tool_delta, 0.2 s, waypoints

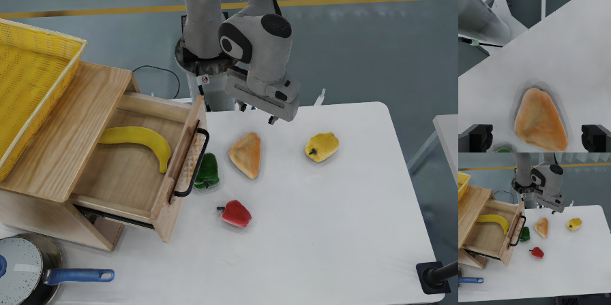R 60 868 599, -11 98 -14, 88 3 -48, 75. Camera 997, -2 88 48, 100 2 0

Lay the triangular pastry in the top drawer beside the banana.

R501503511497501501502
